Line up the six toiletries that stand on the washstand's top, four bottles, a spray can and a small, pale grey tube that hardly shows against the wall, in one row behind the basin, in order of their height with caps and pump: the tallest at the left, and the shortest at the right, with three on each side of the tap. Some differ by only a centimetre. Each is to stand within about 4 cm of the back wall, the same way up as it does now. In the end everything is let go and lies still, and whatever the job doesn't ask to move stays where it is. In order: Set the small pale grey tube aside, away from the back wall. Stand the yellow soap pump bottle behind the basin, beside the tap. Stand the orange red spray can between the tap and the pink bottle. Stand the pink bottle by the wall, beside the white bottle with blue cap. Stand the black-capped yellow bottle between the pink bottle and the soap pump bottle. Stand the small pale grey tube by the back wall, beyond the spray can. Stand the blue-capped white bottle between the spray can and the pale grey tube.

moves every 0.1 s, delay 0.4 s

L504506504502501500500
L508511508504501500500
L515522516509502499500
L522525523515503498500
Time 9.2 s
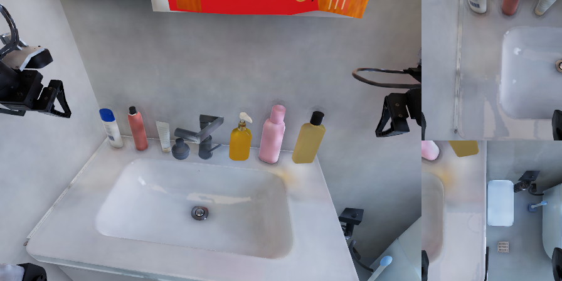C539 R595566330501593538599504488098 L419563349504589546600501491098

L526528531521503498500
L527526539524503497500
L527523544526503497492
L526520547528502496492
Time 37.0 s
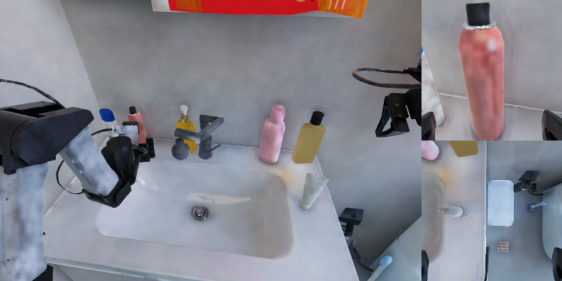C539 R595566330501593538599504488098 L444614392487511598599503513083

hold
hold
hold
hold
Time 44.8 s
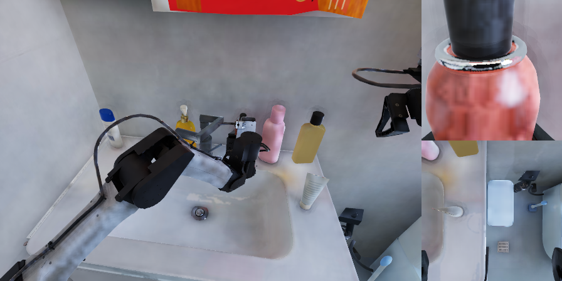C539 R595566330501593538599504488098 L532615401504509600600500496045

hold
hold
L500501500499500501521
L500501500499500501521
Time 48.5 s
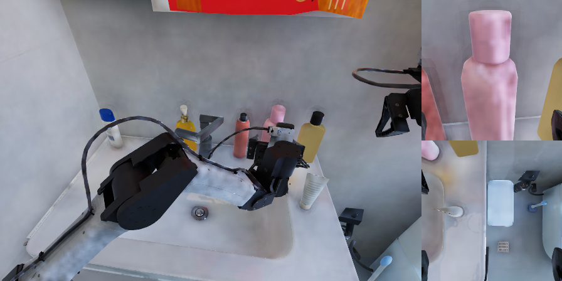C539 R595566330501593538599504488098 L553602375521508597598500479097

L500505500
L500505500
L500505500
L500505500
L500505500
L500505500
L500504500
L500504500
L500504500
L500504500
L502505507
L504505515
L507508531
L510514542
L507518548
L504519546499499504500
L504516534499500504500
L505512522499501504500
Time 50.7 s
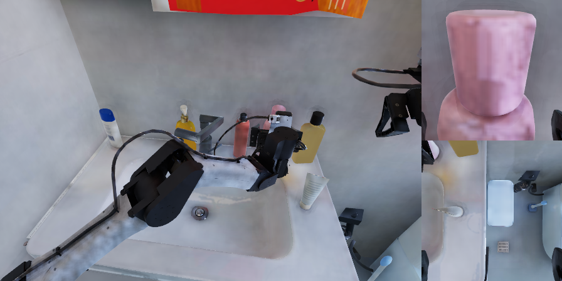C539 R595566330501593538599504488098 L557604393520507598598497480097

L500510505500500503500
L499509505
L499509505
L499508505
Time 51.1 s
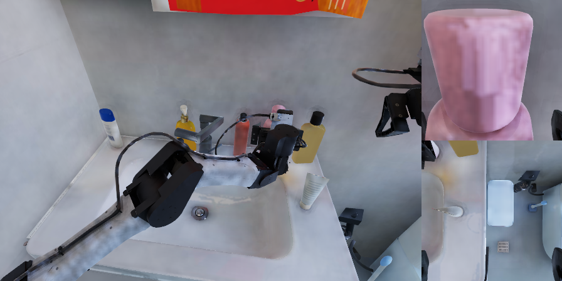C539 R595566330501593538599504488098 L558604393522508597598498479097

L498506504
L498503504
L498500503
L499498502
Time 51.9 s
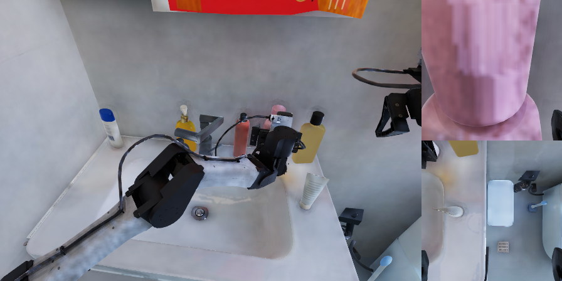C539 R595566330501593538599504488098 L558607394521509597598501479097

hold
L501500499500500500460
L500500499500500500460
L500500499500500500460
L501500499500501500474
L501500499500500500474
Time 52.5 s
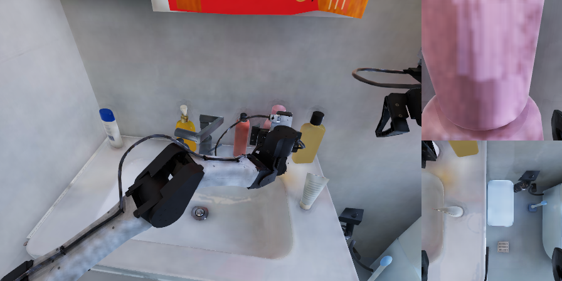C539 R595566330501593538599504488098 L558606395521508597598501479089

L501500499500500500474
L501466499504500493490
L500432500508500486490
L494426491508499486490
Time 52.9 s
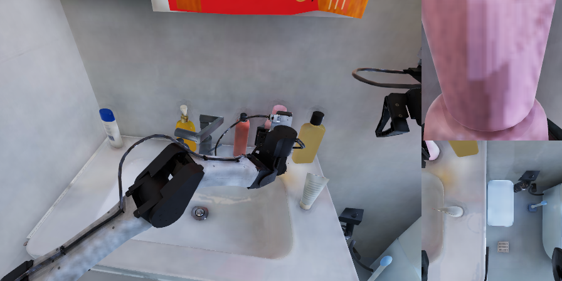C539 R595566330501593538599504488098 L558606395521508597598501479065

L488420482507498487490
L476422468507496487490
L468424457507494486490
L461428448508492484490
L457432444508491482490
L451437444508489481490
L446441445508487480490
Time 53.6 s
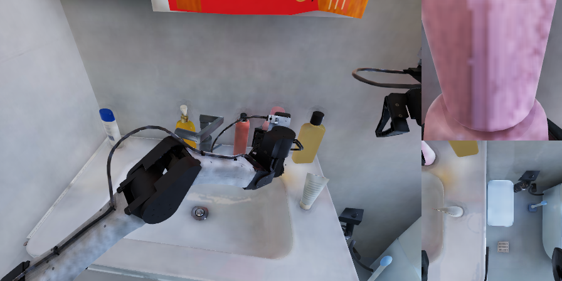C539 R595566330501593538599504488098 L554606390521512597598504479065

L441442447509486479490
L438443447509485478490
L434444449508484478490
L432448450507483479490
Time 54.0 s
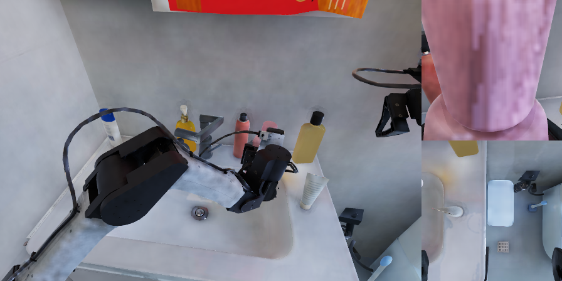C539 R595566330501593538599504488098 L543607371517515597598509481065

L426452454507483480490
L421458456506483482490
L415461465506482483490
L412464471506482485490
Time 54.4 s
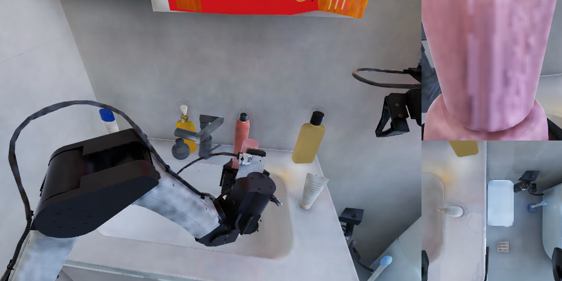C539 R595566330501593538599504488098 L526607353510513599599510488065

L410465487506483486490
L409468499505485488490
L416468517505488489490
L422467531506491489490
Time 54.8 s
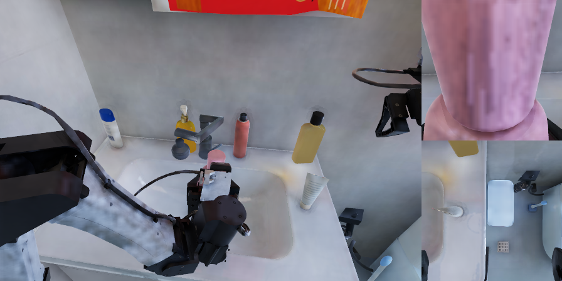C539 R595566330501593538599504488098 L504602339502511599600505497065

L439466543508497490490
L453466548509503492490
L467465553511508493490
L475462555512512494490
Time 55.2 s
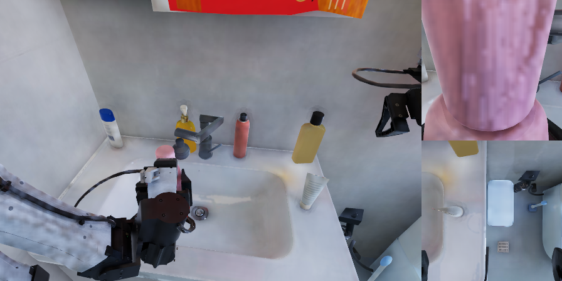C539 R595566330501593538599504488098 L477597340491510599600501509065

L482461557514515495490
L487460562515517496490
L492457568517519496490
L494451570519520496490
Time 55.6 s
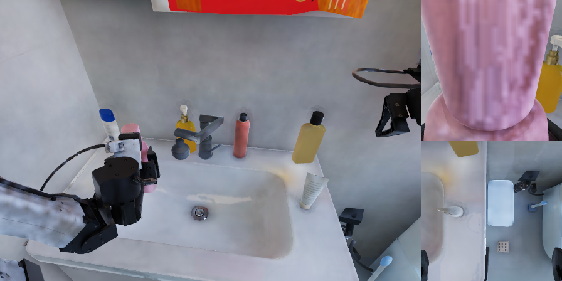C539 R595566330501593538599504488098 L456594357484509598599500516065

L496449572520521497490
L497448573521521498490
L502450573521518499490
L507453571521516499490
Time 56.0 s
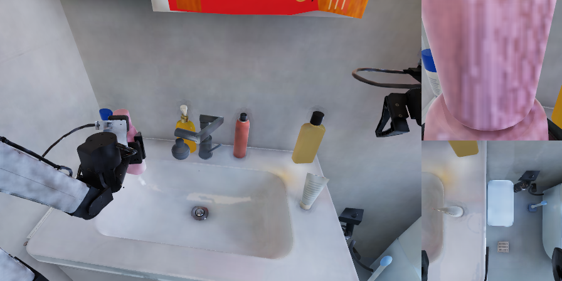C539 R595566330501593538599504488098 L445598377491513599600501509065

L512461554520512499490
L513469538518508499490
L510477518515505499490
L506478508514503499490
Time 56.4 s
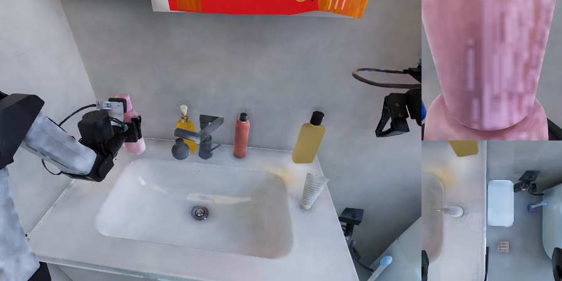C539 R595566330501593538599504488098 L439599405506510599600500494065

L503476502513501499490
L502486500508501500490
L501494499504501500490
L500502498500500500490
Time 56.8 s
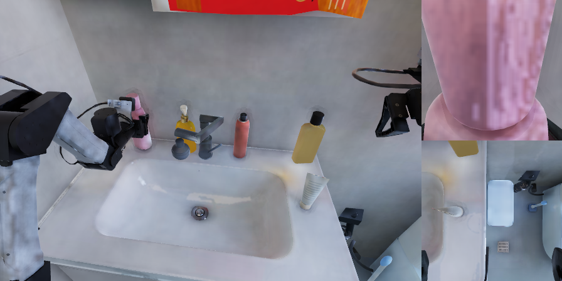C539 R595566330501593538599504488098 L442607414512511599599500488065

L501502498
L501502498
L500501498
L500501498
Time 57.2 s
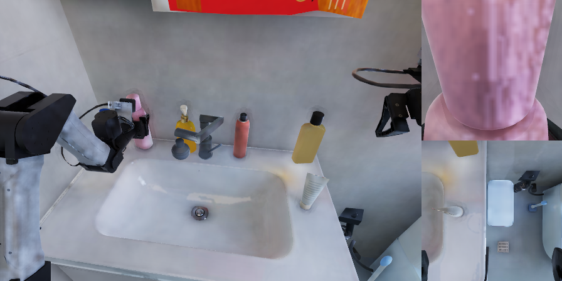C539 R595566330501593538599504488098 L442607414513508599599500487065

L500501498
L500501498
L500501498
L500502498
L500502498
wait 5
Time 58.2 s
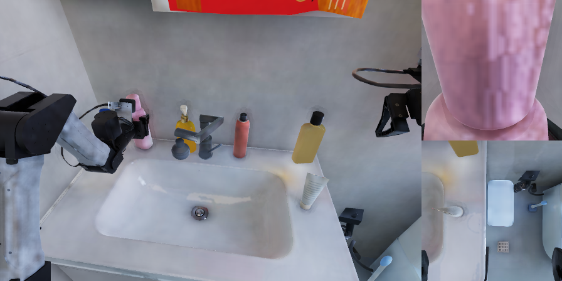C539 R595566330501593538599504488098 L442607414513508599599500487065

hold
L500501500499500501529
L500501500499500501529
L501501500499500500523
hold
L500498501
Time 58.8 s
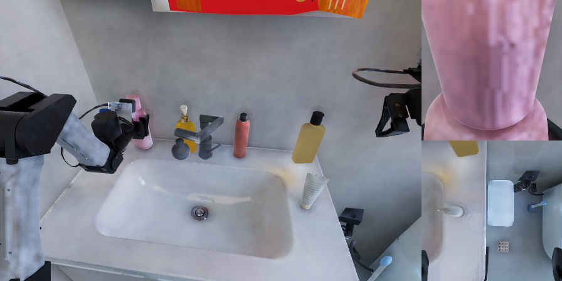C539 R595566330501593538599504488098 L442607413513508599599500487067

L500497501
R498506506502499500500 L499496494
R497512513504499500500 L497495488502500500500
R494525527508498500500 L496493473
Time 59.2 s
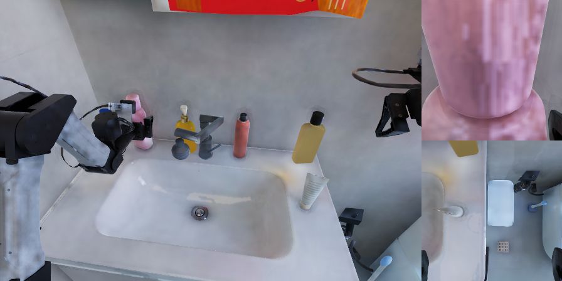C539 R595566330501593538599504488098 L442608413513509599599500487092

R491531539513497499500 L495484462504501499500
R490535550517496499500 L500468449506504499500
R490533558521496498500 L505455441508508499500
R491530563524497498500 L516449438508514499500
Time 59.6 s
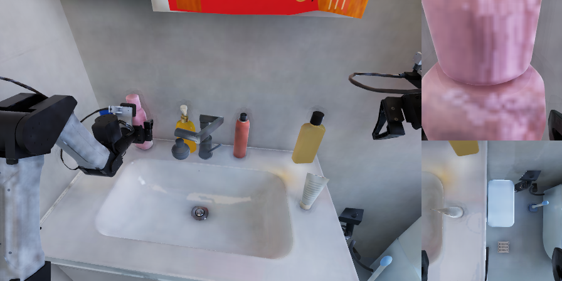C539 R595570332500593537599504489098 L442612410513513598599500487092

R491528565526497499500 L526450438506519499500
R492527566526497499500 L534456440504523500495
R491528567525496500500 L537465440500525501495
R490526565524496500500 L538475439496526502493
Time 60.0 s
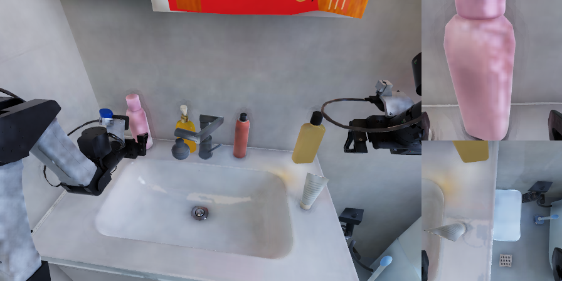C539 R590587342498590544600505495098 L441611392516518597599499484092

R489523563524496500500 L539482439494527503500
R491513553522497500500 L541488438492527504493
R493505543520497501500 L542493437491528505495
R496494529516498501500 L545497437490529505493
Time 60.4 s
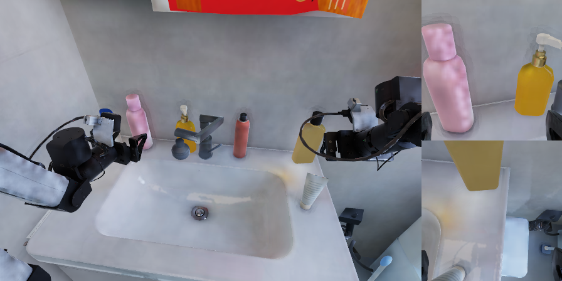C539 R587602357497582557600504500098 L449595372535511593593500464088

R497489520512499501500 L547499436489530506495
R497491512508499501500 L553500440490532506492
R497495507505499501500 L558494444493533506494
R496498505503499501500 L562491454496534505494
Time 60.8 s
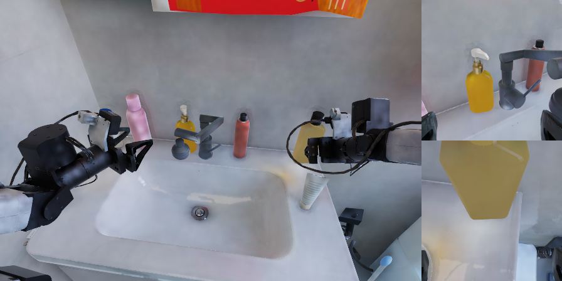C539 R585611369495574568600504503098 L462585353559512580580503441080

R496500504 L565490461498535504500
R497501502 L565490472499533502500
R498502501 L564490479501532501500
R499502500 L550487485503526499500
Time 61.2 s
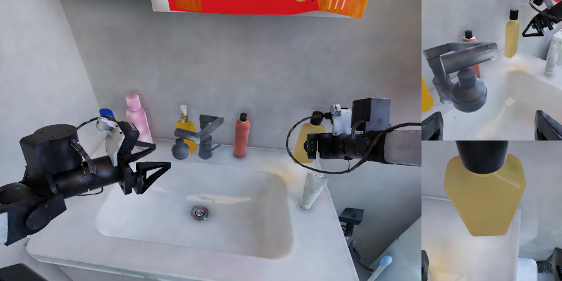C539 R585609373495569573600503504098 L479584334581522554556500417071

L539481489505521496500
L522479493506513495500
L512481495506508495500
L505482497505505495500
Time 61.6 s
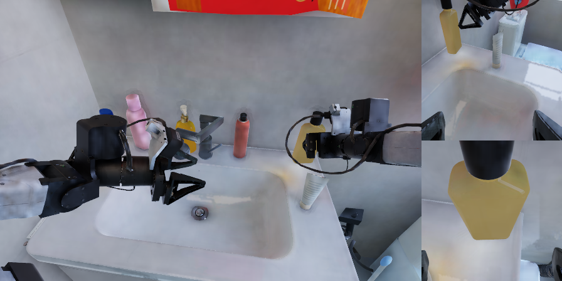C539 R585609373494567574600504505098 L499587325592531522525496403069

L503483498504503495500
L503483499504503495500
L503484500504502496500
L503485500503502496500
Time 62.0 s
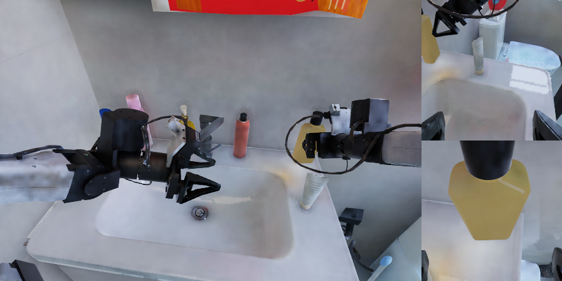C539 R584609373494567574600504505098 L506586324595530511513497401069

L502489500503501497500
L500494500
L499498500
L499499500
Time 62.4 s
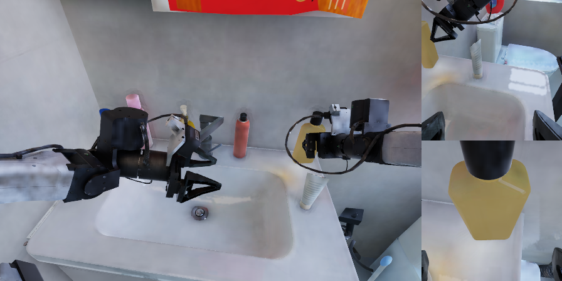C539 R584609373494567574600504505098 L506584323595528510511498401069

hold
hold
R500502508
R499504516
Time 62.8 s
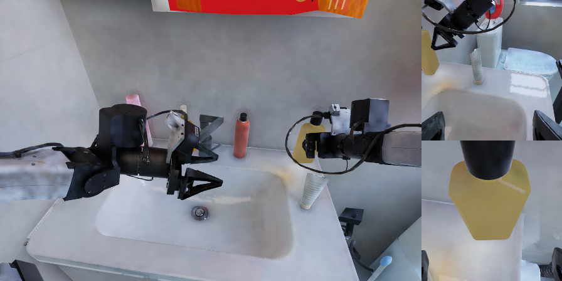C539 R584609373494567574600504505098 L507582323596526510510500400069

R499504531
R500497545504501500500
R501489548506501500500
R502486544506502499500
R503485533505502499500
R504485526504502499500
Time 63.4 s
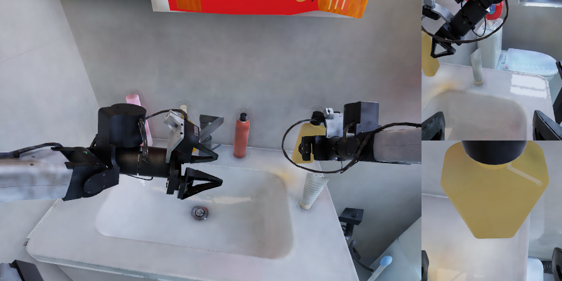C539 R583615377492571570600505506098 L507582323596525510510500400069

R504488517503502499500
R504490512502502499500
R504492508
R504492507
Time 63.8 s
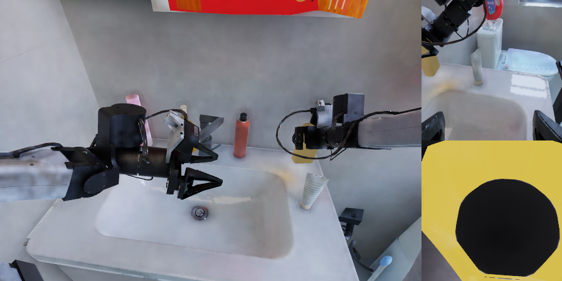C539 R582615389491569572600506507098 L507582323596525510510500400069

R504492506
R504492506
R503493505
R504493505
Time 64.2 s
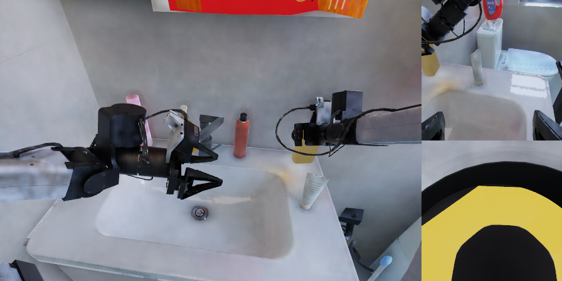C539 R583614391491568573600506507098 L507582323596525510510500400069

R503494504
R502496503
hold
hold
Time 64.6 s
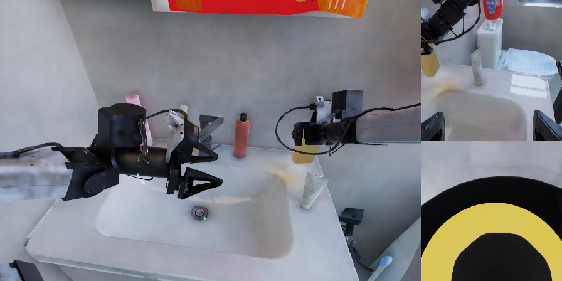C539 R583613392492568573600506506098 L507582323596525510510500400069

hold
hold
hold
hold
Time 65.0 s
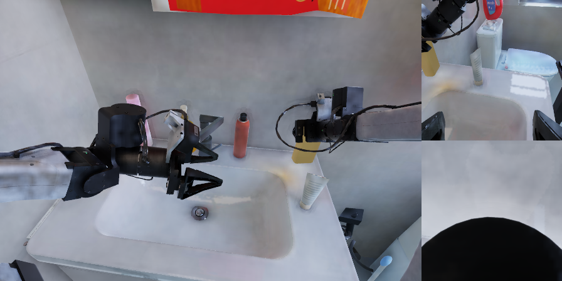C539 R583612393493567574600505505098 L507582323596525510510500400069

R500500500501500500460
R500500500501500500460
R500500500501500500477
R499500500500499500488
R499500500500499500488
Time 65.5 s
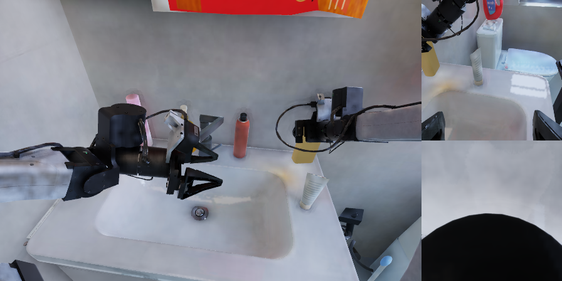C539 R584612393493567574600505505089 L507582323596525510510500400069

R499500500501499500488
R500477507506499499490
R500454513512499499490
R498443508512498499490
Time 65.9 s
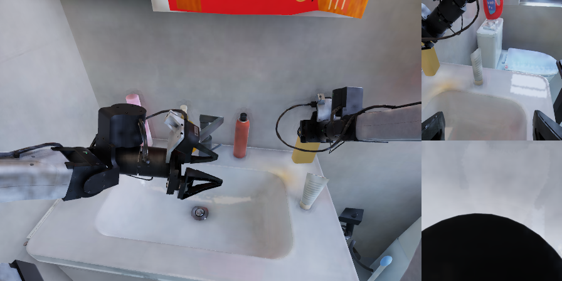C539 R584612393494567574600505504069 L507582323596526510510500401069

R495432503512496499490
R483428491512488498490
R472424480514480498490
R457430469515471498490
R447445459513464498490
R440465452509459497490
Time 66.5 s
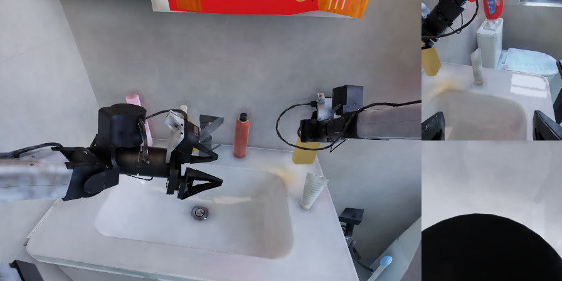C539 R583610391492570571600505506069 L507582323596526510510500401069

R437477449507457497490
R437480447507456498490
R437479446508455499490
R437476445509455500490
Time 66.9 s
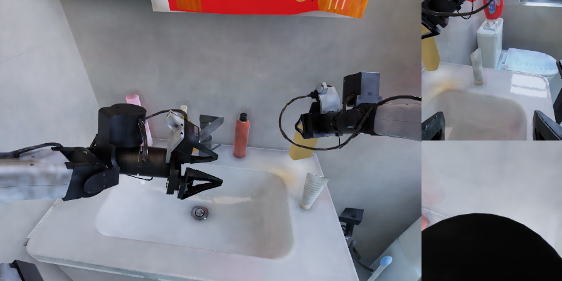C539 R573599382476566571596504529069 L507582323596526510510500401069

R437476444510455502490
R438481441508455502490
R440486438505456503490
R442489436503457503490
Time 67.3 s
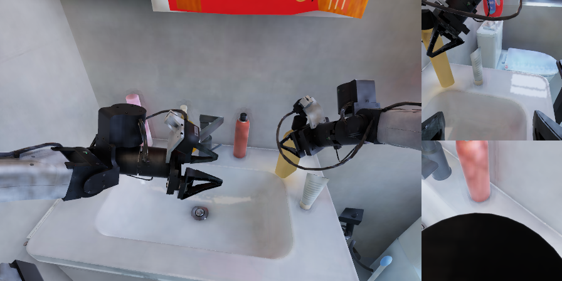C539 R556600367452569554577505563069 L507582323596526510510500401069

R444488435503457504490
R447487438502459505490
R450485442502461505490
R460485455501468506490
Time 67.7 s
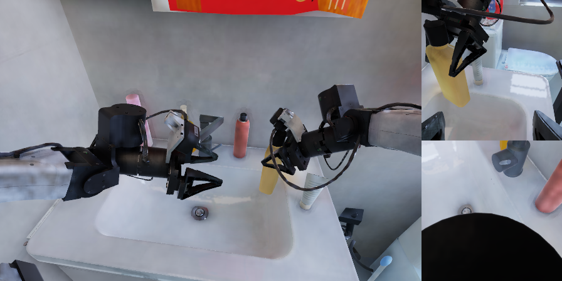C539 R538601351435570531546504589069 L507582323596526510510500401069

R470485465501474506490
R483484477500484507490
R490482486500490507490
R493480491500494508490
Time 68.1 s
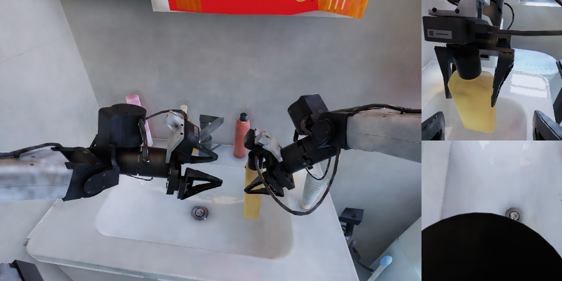C539 R522604333431572502509505599069 L507582323596526510510500401069

R493479494500495508490
R493479494500496509490
R493479494500496509490
R494481495500497508490
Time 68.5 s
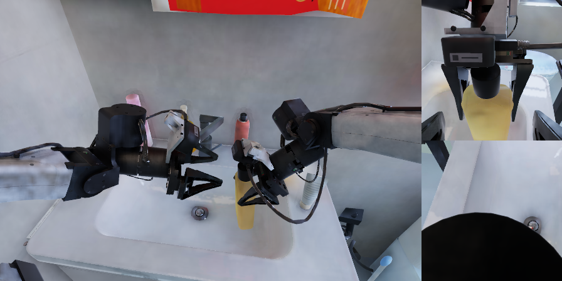C539 R518605327432573492494506600069 L507582323596526510510500401069

R495485495500498507490
R497488496500498505490
R498491497500499503490
R499493498
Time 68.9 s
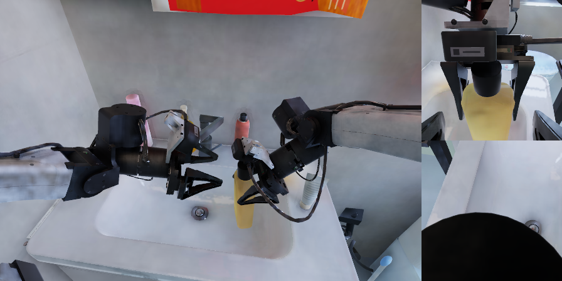C539 R517603327431571491492505600069 L507582323596526510510500401069

R500496499
R500498500
hold
hold
